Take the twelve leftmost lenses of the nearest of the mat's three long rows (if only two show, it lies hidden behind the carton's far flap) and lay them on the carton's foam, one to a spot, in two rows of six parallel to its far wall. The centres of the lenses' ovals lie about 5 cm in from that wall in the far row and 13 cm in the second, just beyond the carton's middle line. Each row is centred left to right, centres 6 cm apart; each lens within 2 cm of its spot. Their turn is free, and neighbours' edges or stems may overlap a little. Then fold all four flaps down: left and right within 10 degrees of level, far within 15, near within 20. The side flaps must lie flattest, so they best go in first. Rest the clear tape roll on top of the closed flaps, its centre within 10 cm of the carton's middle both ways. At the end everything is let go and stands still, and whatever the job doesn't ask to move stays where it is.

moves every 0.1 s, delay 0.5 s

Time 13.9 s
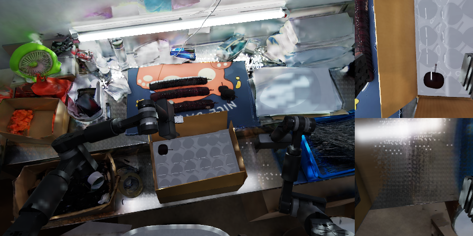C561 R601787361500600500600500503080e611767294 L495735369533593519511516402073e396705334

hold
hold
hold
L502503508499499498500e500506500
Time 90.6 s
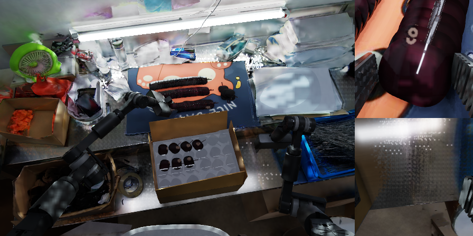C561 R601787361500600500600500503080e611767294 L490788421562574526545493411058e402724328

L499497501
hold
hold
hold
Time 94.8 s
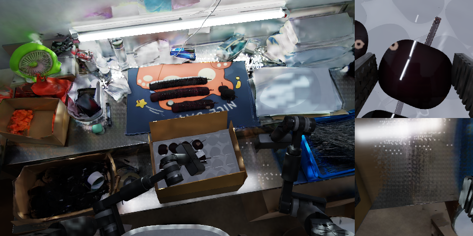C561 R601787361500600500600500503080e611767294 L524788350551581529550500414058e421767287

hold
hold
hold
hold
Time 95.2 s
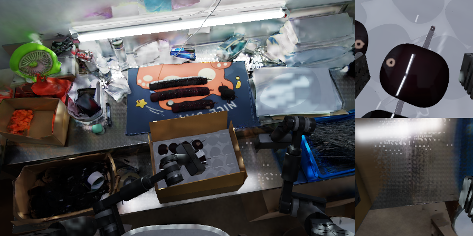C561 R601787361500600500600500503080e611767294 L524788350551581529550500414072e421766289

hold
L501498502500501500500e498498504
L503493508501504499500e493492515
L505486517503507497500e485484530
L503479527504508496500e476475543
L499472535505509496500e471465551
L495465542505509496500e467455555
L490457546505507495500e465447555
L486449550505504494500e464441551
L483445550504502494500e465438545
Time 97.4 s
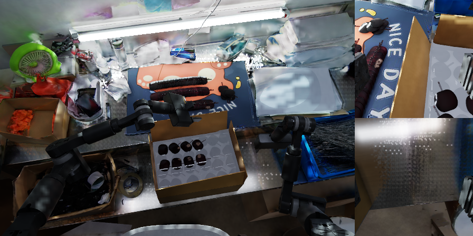C561 R601787361500600500600500503080e611767294 L517743388573563526532501405072e389717331

L490517532500496503500e508502499
L486525542499495503500e513504499
L481533546497495503500e515505498
L477541545496495504500e517506497
L475546541495494504500e518506497
L474549532493495503500e518506497
L475548522493496502500e516506496
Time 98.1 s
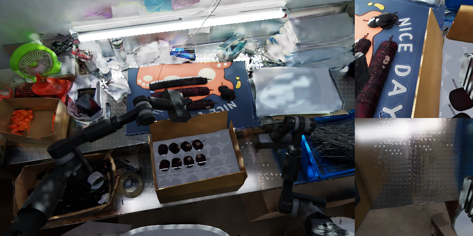C561 R601787361500600500600500503080e611767294 L512749400570565529536503407072e392717331

L479543514494496502500e514505497
L485535506495498502500e511503497
L492521502496499501500e508501498
L498508501e503501499
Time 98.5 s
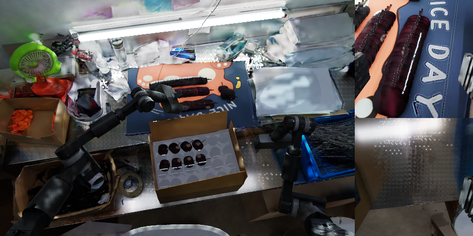C561 R601787361500600500600500503080e611767294 L501768417564571529542499409072e398720330

hold
hold
hold
hold
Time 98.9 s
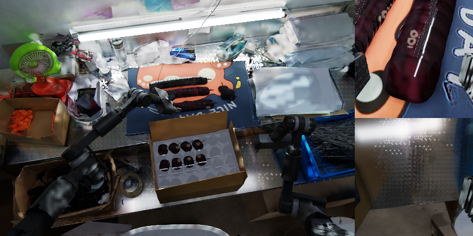C561 R601787361500600500600500503080e611767294 L493782421561575526545493411072e403721329

L500501500500500500495
L499502500500500500495
L499503500
L499503500
L500503500
L500503500
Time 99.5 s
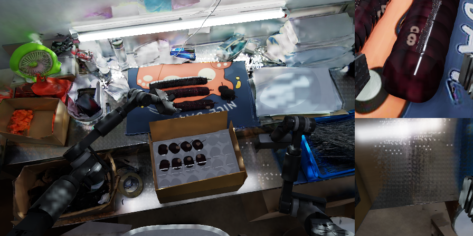C561 R601787361500600500600500503080e611767294 L493783421562575525545493411070e404721329

L500503500
L500503500
L500503500
L499503500
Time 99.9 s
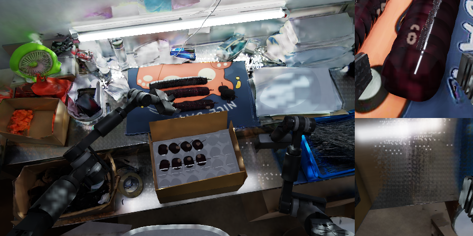C561 R601787361500600500600500503080e611767294 L493784421561575525545493411069e404721329

L499503500
L500503500
L500502500
hold
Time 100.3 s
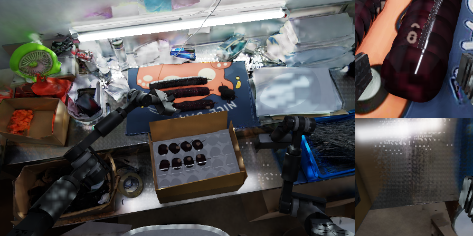C561 R601787361500600500600500503080e611767294 L493785421561575525545493411069e404721329

hold
hold
hold
L500503500
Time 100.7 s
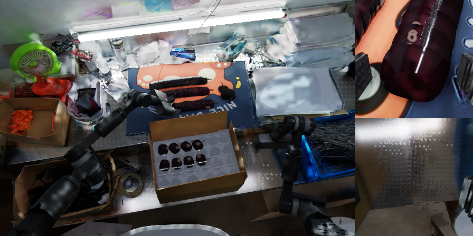C561 R601787361500600500600500503080e611767294 L493786421561575525545493411069e405722329

L500505501
L501504500
L501502500
L500502500
L500502500
L500502500
L500501500500500500494
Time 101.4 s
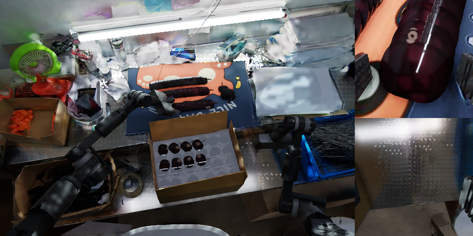C561 R601787361500600500600500503080e611767294 L493787421561575525545493411069e405722329

L500501500500500500494
L501501499500500500485
L501500499500500500486
L500501500500500500493
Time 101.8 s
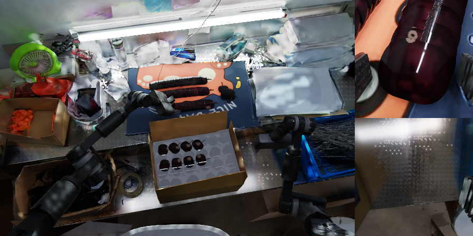C561 R601787361500600500600500503080e611767294 L493788421561575525545493411068e406722329

L500501500500500500494
L500500500500500500494
L499494500500500500504
L498488499
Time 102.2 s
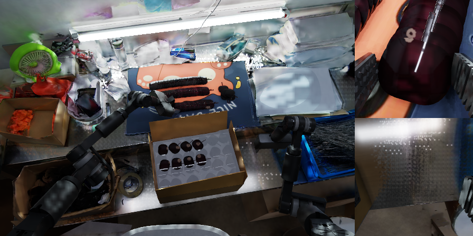C561 R601787361500600500600500503080e611767294 L493788422562574526545493411057e406722329

L498491500
L499497501501500500490
L500500500500500500504
hold
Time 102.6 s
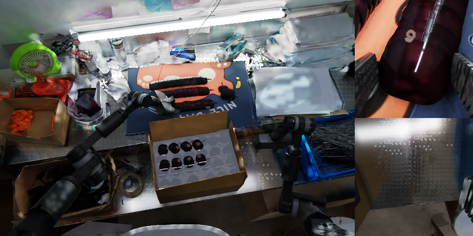C561 R601787361500600500600500503080e611767294 L493787421562574525545492411057e406722329

hold
hold
hold
L506493501502500499500e498501500
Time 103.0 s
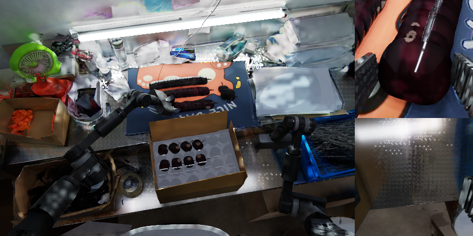C561 R601787361500600500600500503080e611767294 L493785421562574526545493411057e404722329

L523472500506501495500e497500501
L544448493510503491500e495498502
L561431479512506488500e494496503
L569422461512509485500e493495503
L568422444510511483500e492496503
L558432434507511484500e492497502
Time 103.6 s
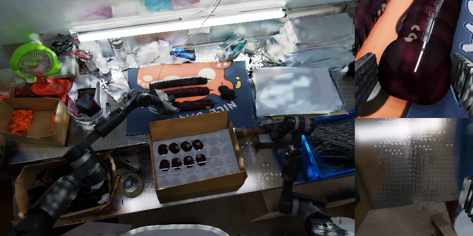C561 R601787361500600500600500503080e611767294 L497780421564572528545495411057e403721329

L543449438504510488500e494498502
L524471457502507493500e496498501
L509489483501503497500e498499501
L501499497
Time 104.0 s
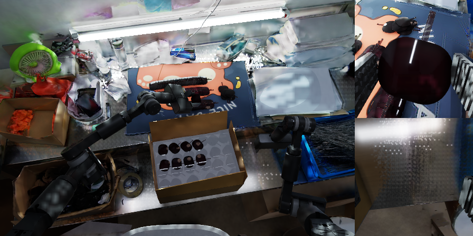C561 R601787361500600500600500503080e611767294 L525749408581551531535502406057e401720330

hold
hold
L500500500499500500490
L501504499499500501504e502502499
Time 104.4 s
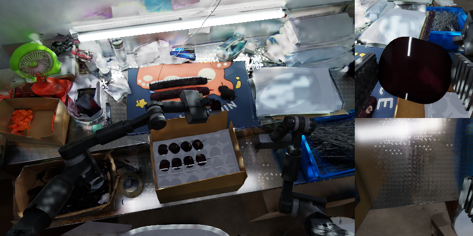C561 R601787361500600500600500503080e611767294 L538734390589539524525502403057e399719330

L502517494499499503500e506511495
L505533488498499506500e512523489
L507547482496499509500e519533483
L507555478495497510500e523539477
L506559477495495510500e525543471
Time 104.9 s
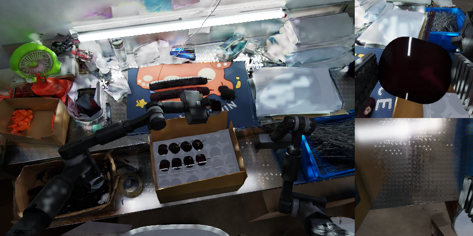C561 R601787361500600500600500503080e611767294 L538735390589539524525502403057e400721329

L503561476494493511500e527544467
L500558476493491511500e528542463
L497553478494490511500e527537462
L494546479494490510500e525532464
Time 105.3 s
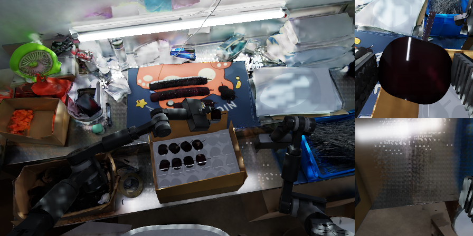C561 R601787361500600500600500503080e611767294 L539753385582552525529502404057e406731323

L494537481495491508500e520525468
L495527486496493505500e515518475
L497516490497496503500e509511484
L499506495e504505493
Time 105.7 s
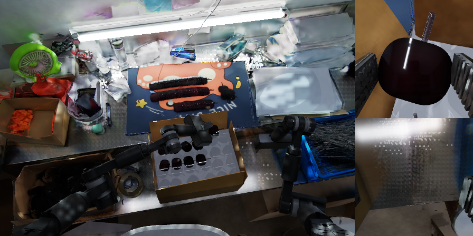C561 R601787361500600500600500503080e611767294 L538776378568567531541501409057e417747311

L501501498
hold
L500500500500500500490
L500500500500500500504
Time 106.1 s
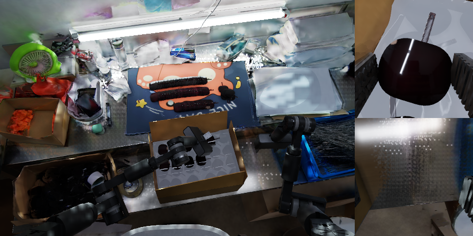C561 R601787361500600500600500503080e611767294 L535788372558574534550501413057e424755302

hold
L500501499500500500516
L500501500500500500516
L500500500500500500506
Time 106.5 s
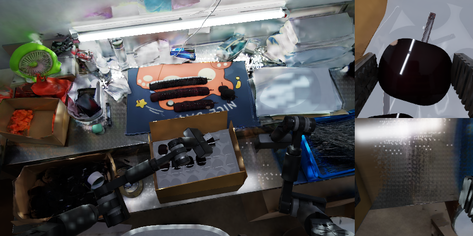C561 R601787361500600500600500503080e611767294 L535788372558575534550500414057e424756300

hold
hold
hold
hold
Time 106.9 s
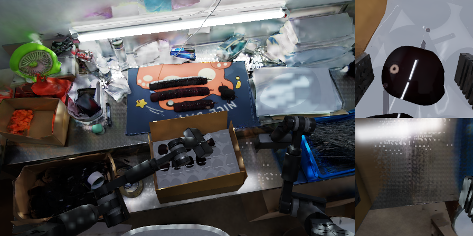C561 R601787361500600500600500503080e611767294 L535788372558575534550500414073e424756300

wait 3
L501498501e499498502
L505492503501503499500e499492509
L510482507502507498500e498484518
L513473512503509497500e497475527
L516465516504510497500e496466533
L515459520505511497500e496459536
L514451522506511496500e495453536
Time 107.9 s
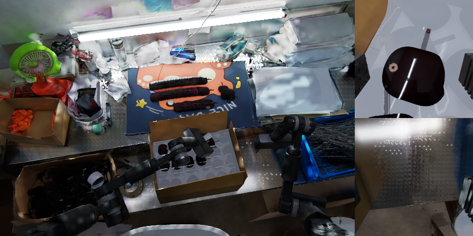C561 R601787361500600500600500503080e611767294 L537786372559574533549500413073e424753303

L512446524507510496500e494448535
L510443525507509495500e494446532
L507440526506507495500e494445528
L505441525506505495500e495446523
